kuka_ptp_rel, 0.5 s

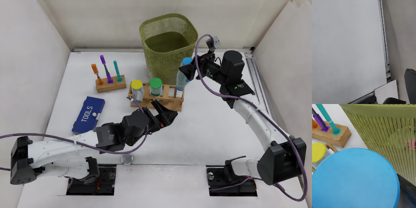R joints 16 74 63 4 -28 12, 378 -105 312, 71 69 -13, 64 -71 -27, 64. L joints -71 62 47 -6 -32 -69, 179 -18 249, 76 -57 -31, -11 -58 81, 86. Camera -167 14 940, 50 1 -87, 0 -100 -1

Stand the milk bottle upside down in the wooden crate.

R: PTP_REL {A1 3.22, A2 4.90, A3 -6.98, A4 10.07, A5 -0.52, A6 -8.63}
R: GRIP(47.3)
L: PTP_REL {A1 5.05, A2 -2.56, A3 1.08, A4 -20.92, A5 15.31, A6 19.25}
L: GRIP(85.7)
